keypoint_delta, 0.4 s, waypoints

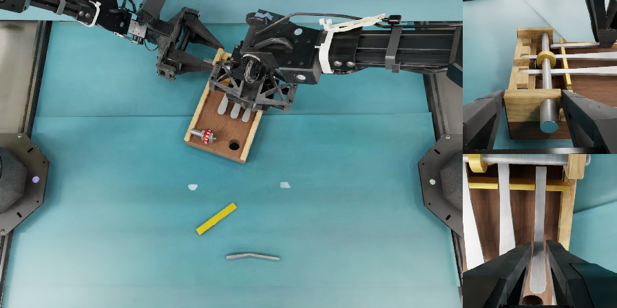R 36 631 290, 0 100 4, 95 1 -31, 7. L -38 633 400, 94 14 -33, -33 0 -94, 45. Camera 685, 0 96 28, 100 0 0

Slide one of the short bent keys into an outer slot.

R504499513507500498493500502 L500500500515500543486500458
